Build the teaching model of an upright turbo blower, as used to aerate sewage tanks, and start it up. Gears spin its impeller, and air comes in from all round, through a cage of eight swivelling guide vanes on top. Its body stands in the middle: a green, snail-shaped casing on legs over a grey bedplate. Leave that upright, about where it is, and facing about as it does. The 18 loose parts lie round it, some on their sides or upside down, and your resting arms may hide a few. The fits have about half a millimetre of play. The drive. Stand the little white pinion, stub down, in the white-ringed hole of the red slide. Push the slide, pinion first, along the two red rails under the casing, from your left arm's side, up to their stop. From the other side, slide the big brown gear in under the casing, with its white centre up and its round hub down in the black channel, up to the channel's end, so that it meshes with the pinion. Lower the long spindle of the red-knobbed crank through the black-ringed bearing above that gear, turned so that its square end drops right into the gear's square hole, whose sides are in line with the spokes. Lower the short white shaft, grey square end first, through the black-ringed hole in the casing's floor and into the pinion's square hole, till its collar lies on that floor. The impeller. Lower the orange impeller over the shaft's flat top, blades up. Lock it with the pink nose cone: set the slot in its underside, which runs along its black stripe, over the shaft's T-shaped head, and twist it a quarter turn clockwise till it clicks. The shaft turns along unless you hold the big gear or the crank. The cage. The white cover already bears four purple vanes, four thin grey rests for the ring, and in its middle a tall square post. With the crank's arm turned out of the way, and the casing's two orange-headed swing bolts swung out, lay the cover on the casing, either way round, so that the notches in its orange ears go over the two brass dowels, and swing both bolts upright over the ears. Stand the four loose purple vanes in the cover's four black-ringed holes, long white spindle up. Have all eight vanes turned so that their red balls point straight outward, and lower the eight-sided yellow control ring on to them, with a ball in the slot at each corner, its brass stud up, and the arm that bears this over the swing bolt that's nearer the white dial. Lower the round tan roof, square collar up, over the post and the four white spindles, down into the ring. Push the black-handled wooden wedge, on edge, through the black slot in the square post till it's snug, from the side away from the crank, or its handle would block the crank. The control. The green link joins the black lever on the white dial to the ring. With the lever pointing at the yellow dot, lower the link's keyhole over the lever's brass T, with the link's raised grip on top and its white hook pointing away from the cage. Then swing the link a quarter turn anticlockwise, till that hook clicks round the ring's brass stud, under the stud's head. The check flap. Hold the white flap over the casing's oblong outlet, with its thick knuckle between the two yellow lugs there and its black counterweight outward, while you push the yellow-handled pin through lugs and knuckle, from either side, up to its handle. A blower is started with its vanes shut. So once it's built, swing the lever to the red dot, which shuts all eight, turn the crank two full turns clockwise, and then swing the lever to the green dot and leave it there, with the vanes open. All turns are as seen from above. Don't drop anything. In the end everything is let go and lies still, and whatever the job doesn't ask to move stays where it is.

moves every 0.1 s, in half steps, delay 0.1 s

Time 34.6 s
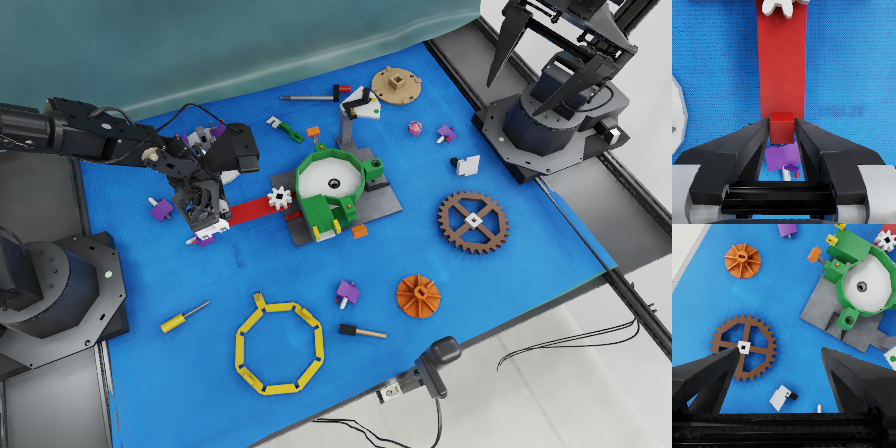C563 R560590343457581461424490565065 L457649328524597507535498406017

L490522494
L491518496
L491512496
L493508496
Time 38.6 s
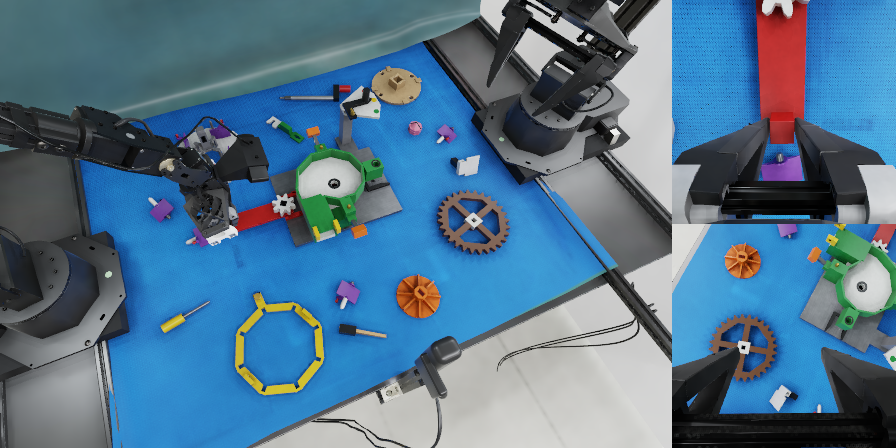C563 R560590343457581461424490565065 L459655328522597506536498407017

L516500506
L516500506
L523500508
L528500511
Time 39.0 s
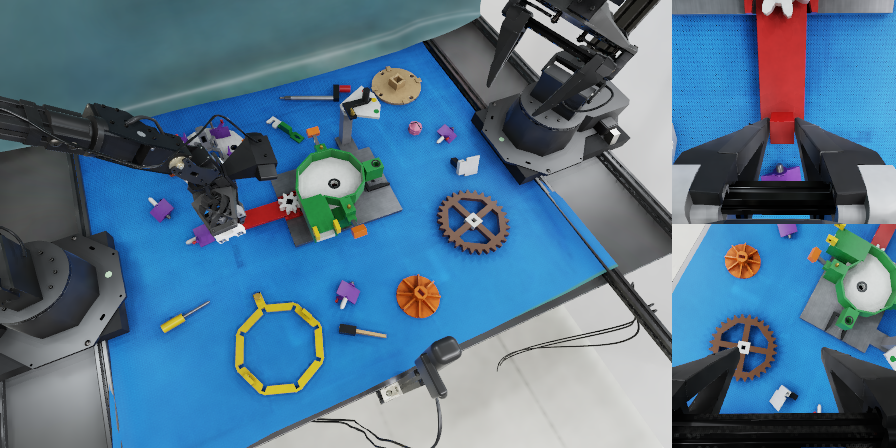C563 R560590343457581461424490565065 L462655330521598506536498407017

L533498514
L535498513
L535498513
L535498515
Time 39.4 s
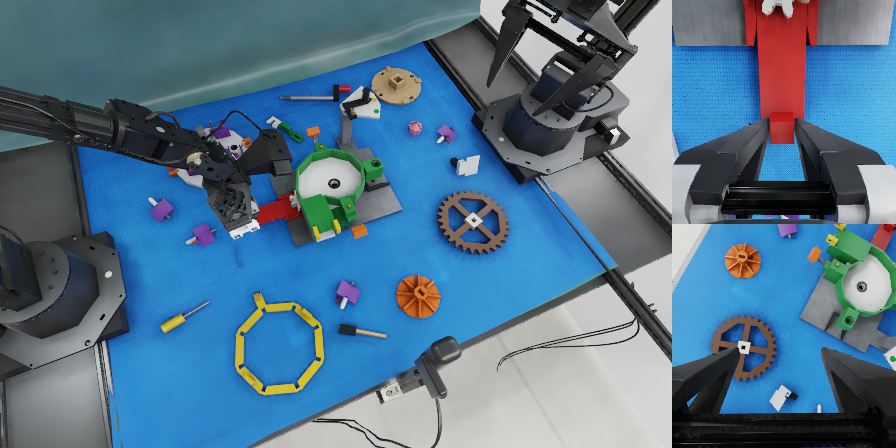C563 R560590343457581461424490565065 L467655332521598506536498407018

L535498515
L535498513
L535498513
L535498513
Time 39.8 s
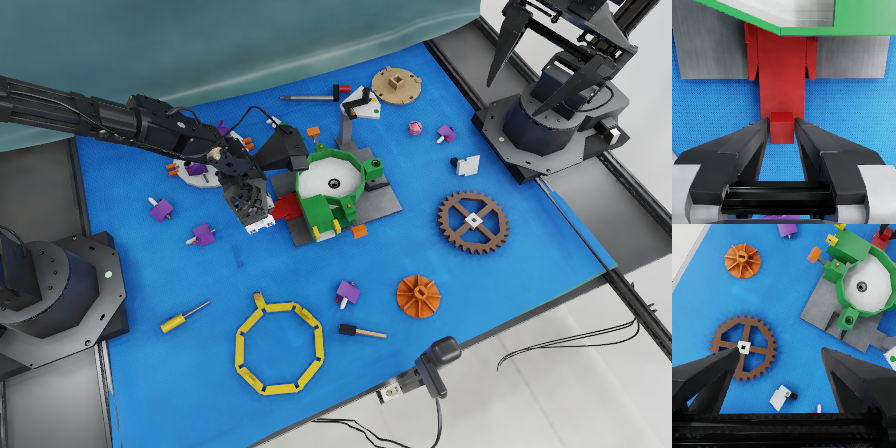C563 R560590343457581461424490565065 L473656334521598506536498407017

L525496510
L521496509
L521496509
L521496509
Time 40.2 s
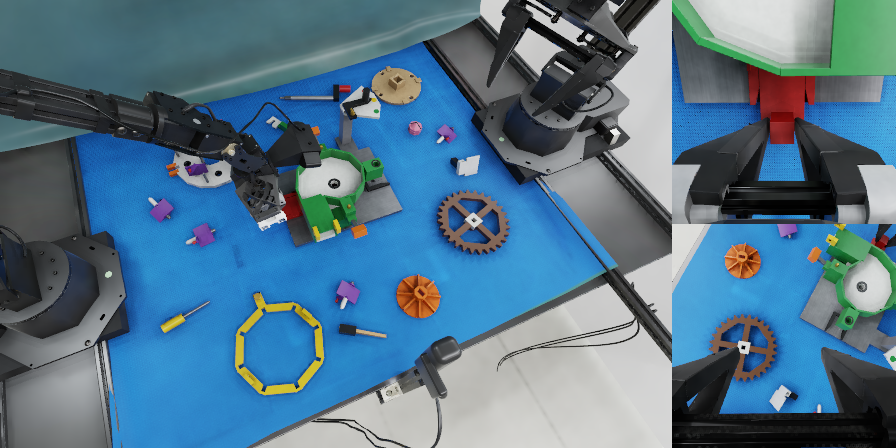C563 R560590343457581461424490565065 L478656336521598506536498407017

L516498506
L514498505
L516496506
L516498506
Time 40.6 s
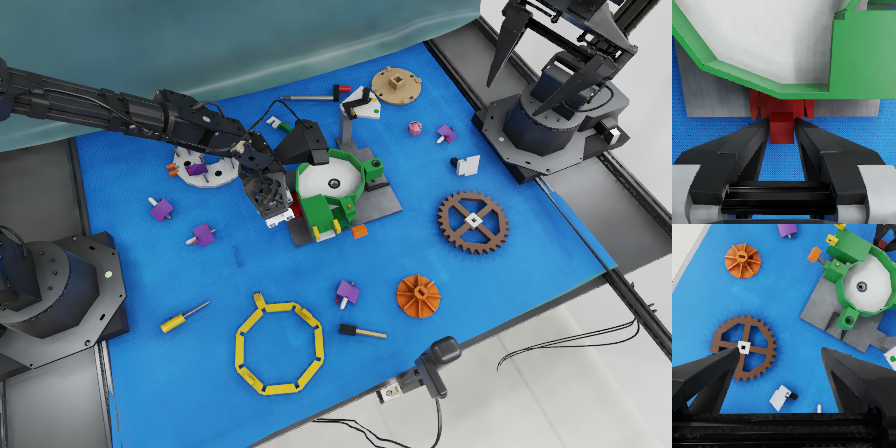C563 R560590343457581461424490565065 L480656337521598506536498407017

L516496506
L509496504
L504498501
L504496501
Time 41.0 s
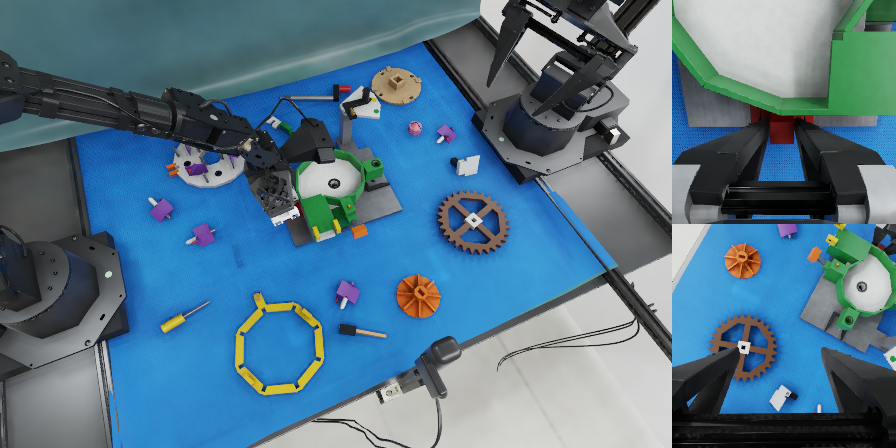C563 R560590343457581461424490565065 L482656338521598506536498407017

hold
L504496501
L502498499
L502498499
L504496501
L502498499
L502498501
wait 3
L502498501500500500526
L502498501500500500526
L500498500500500500521
L496502499
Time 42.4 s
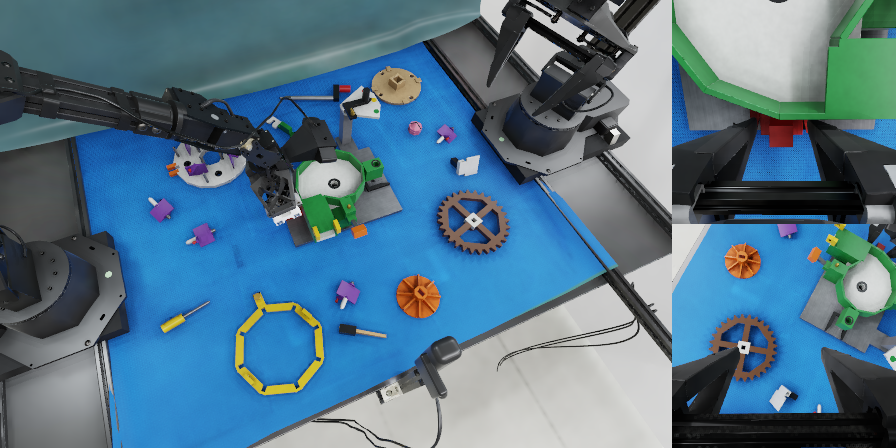C563 R560590343457581461424490565065 L483655338521597507535498407040

L494502500
L494502500
L496502501
hold
hold
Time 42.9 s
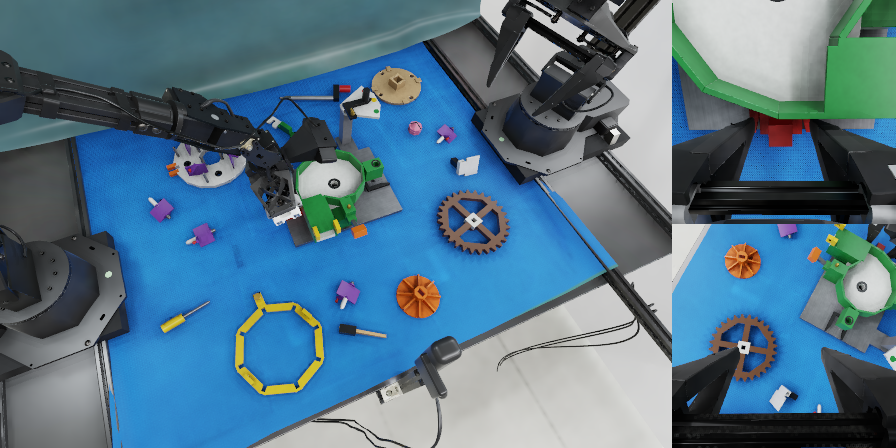C563 R560590343457581461424490565065 L483655337521598506535498406042

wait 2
R504514491503504489500 L495476497
R509530481508506477500 L489452497
R512552474511506472500 L491428498503500497500
R513566472513504473500 L494418500504500493500
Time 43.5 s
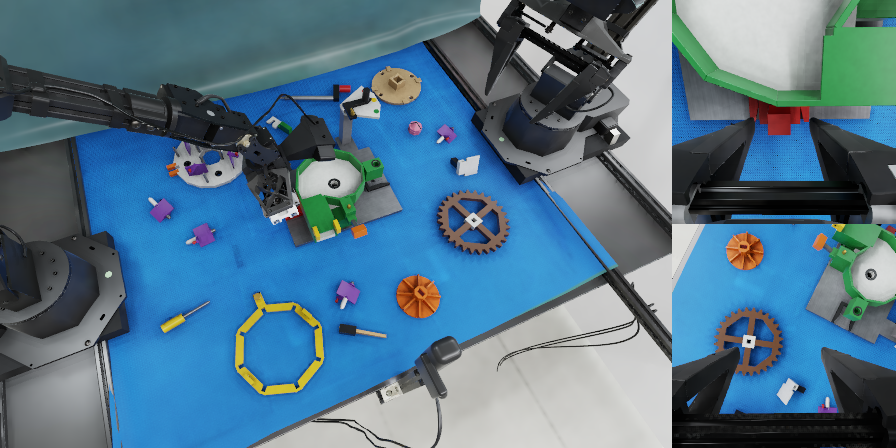C563 R561594342463586465426495567065 L482652337520598506535498406042

R513574473512504476500 L494418500504500493500
R518584481514504475483 L492414500506502492500
R520588484514506475483 L489410499508502490500
R523588485516506477490 L489406499507502488500
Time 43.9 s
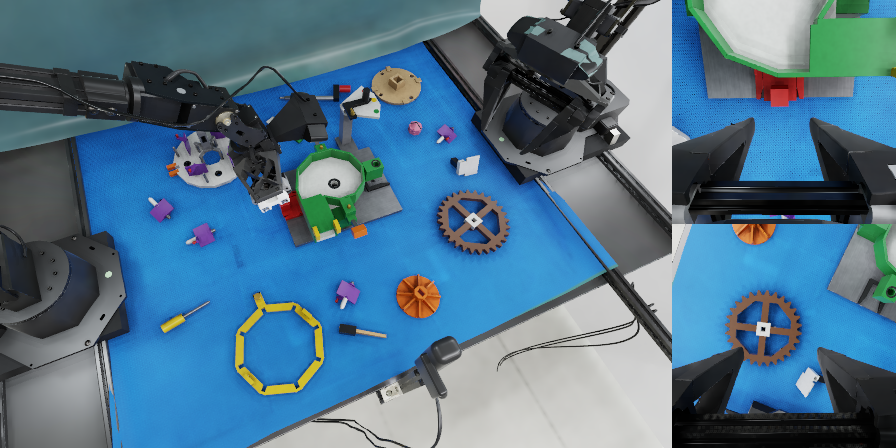C563 R562606337475593473428501569054 L480639336523597507535499406042

R518560491510502485500 L492436500506500492500
R522560496511502487486 L487438499506500492500
R525570499513504486486 L482430497508500492500
R529584500516506481492 L478416494508502490500
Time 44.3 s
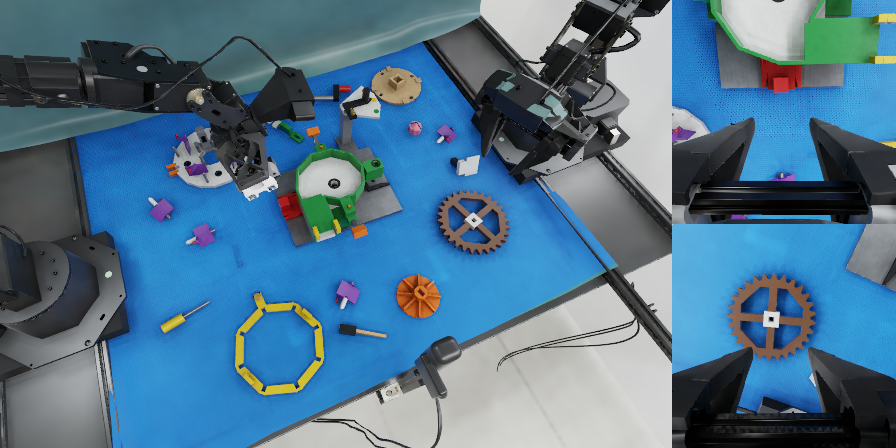C563 R565618336484597480431503572040 L478627335528596510534500406042

R523558500511502489500 L484442496506500492500
R524558506511504489488 L479444493506500492500
R529568509513504488488 L475438490506500490500
R536580511517504485493 L467424486508502490500
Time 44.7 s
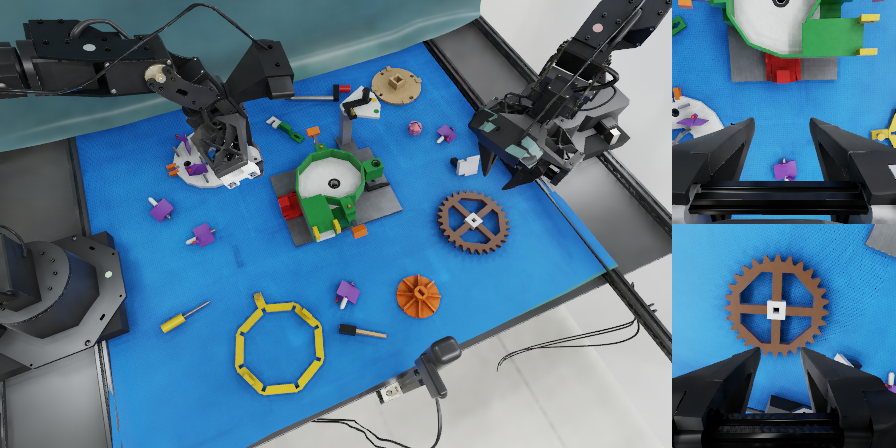C563 R568629336491599487434503575028 L474616333533594514534502406042

R527556509512502491500 L475452490505500495500
R527556513510502491500 L470456490507500494500
R528566517510502491500 L463450487508502492500
R532580520514502490500 L455438481508502490500
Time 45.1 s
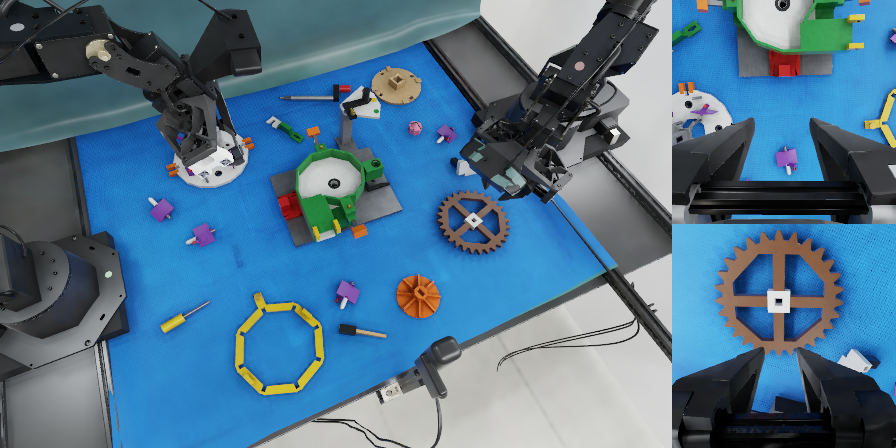C563 R572640337497600494436502577025 L470605331538591517534504406042

R527556515511500493500 L468462488505500495500
R517528510505500496500 L463466485505500495500
R510508508 L456466483507500494500
R508504508 L451460480506500492500
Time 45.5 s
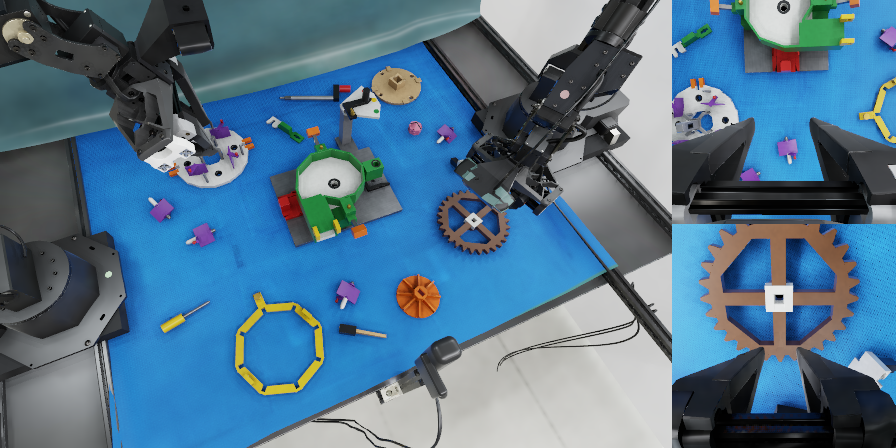C563 R574648338500600498437501578025 L463596327543588520534505406042

R508504508 L461472486505500495500
R508504508 L465488487505500496500
R507502504 L467500486505502496500
R505500503 L470504488
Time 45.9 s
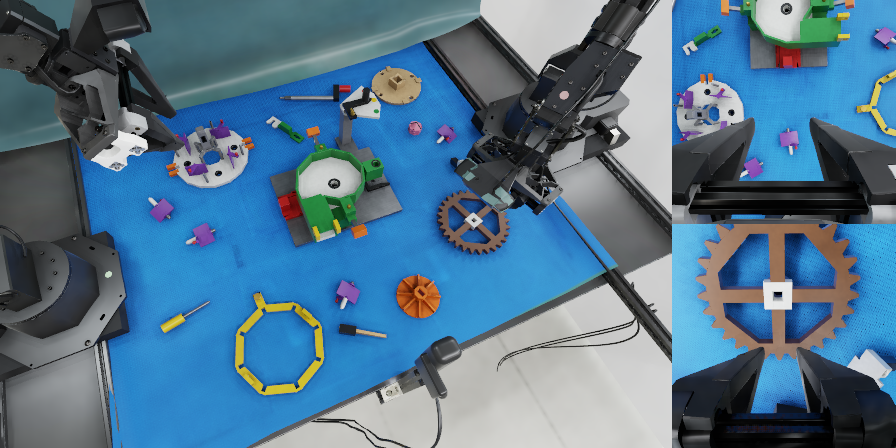C563 R575648339501600499437501578025 L456590324548584524534507406042

L476506490504500499500
L482508495
L486508495502500499500
L486510495
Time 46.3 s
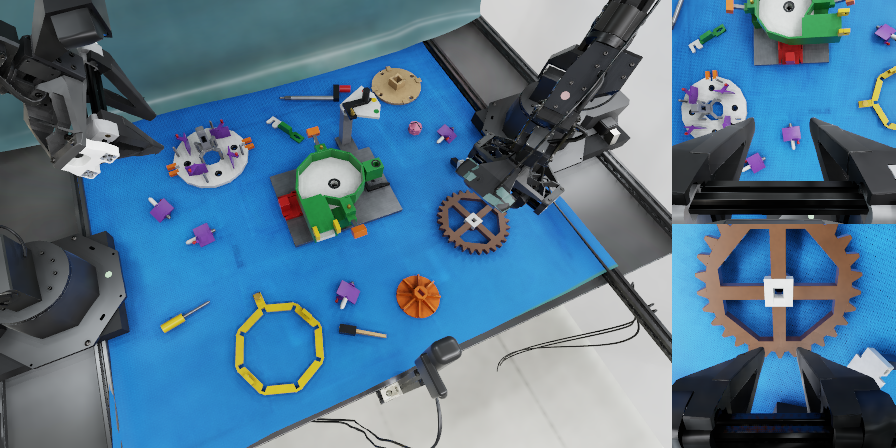C563 R575648339501600499437501578025 L451588322551582526534509406042

L488510495500502500500
L488510495
L491510498
L496510501
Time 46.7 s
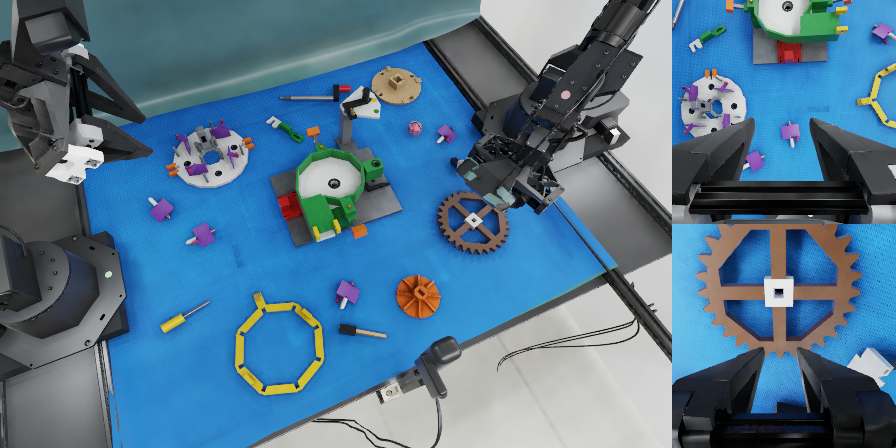C563 R575648339501600499437501578025 L449588321553581527534509406042

L501512502
L501512504
L501512504
L503512503
L503510503
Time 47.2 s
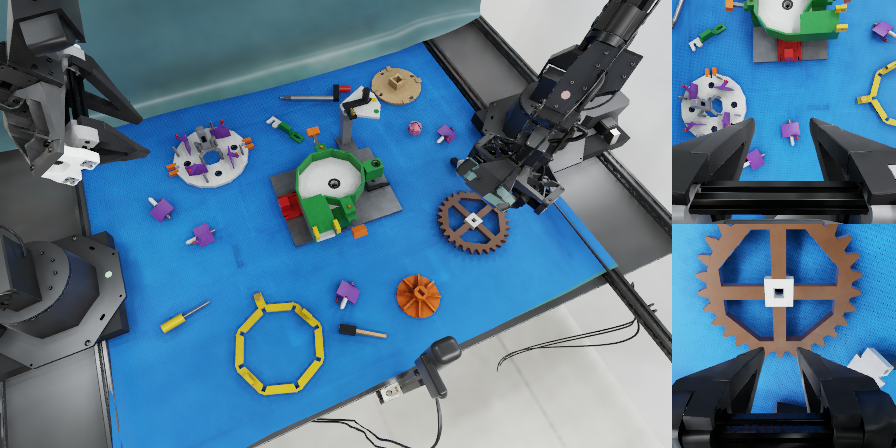C563 R575648339501600499437501578025 L448588321552581527534509406042

L502508501
L501504502
hold
hold
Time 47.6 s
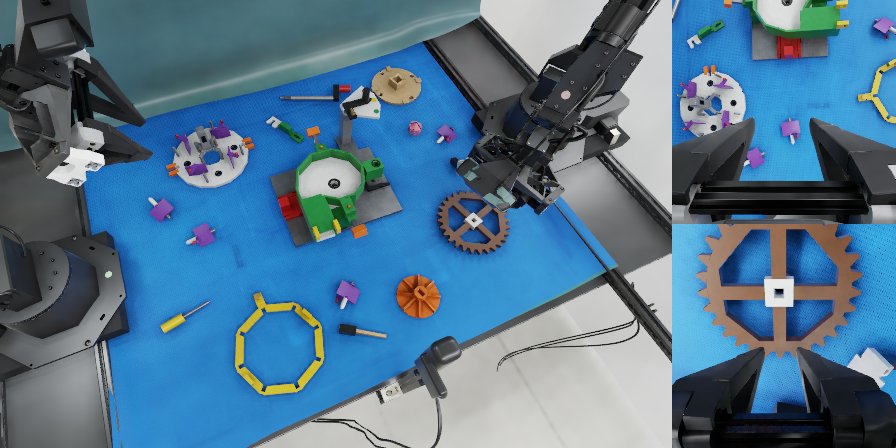C563 R575648339501600499437501578025 L448589321551582526534509406042

hold
hold
R499524498
R499546498
R500542500
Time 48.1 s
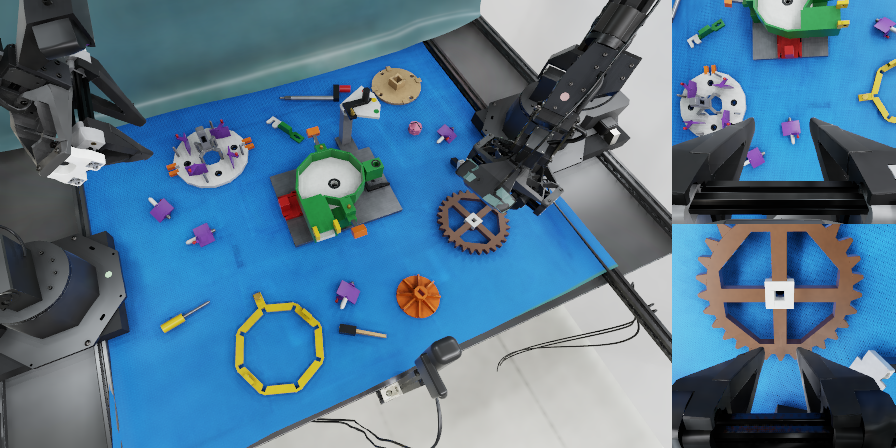C563 R575650339500600499437501578025 L448589321551582526534509406042

R502540501
R503540503
R503532503
R503522503
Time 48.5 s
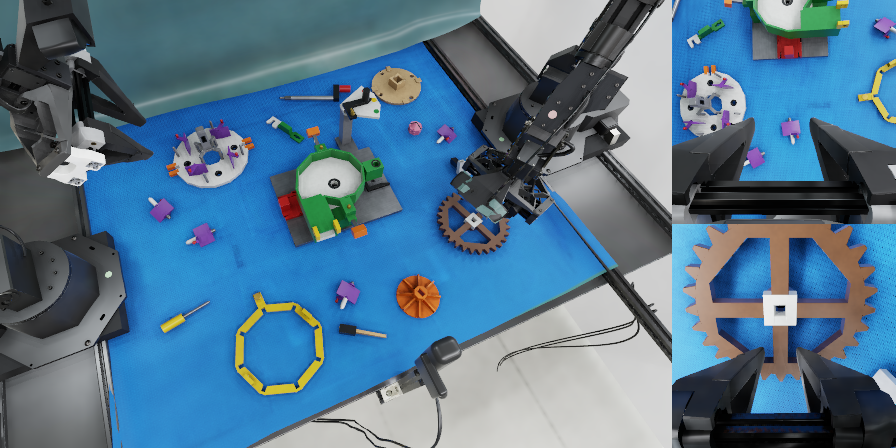C563 R575656338500600499437501577025 L448589321551582526534509406042

R503516503
R503512503
R504508505
R503506503
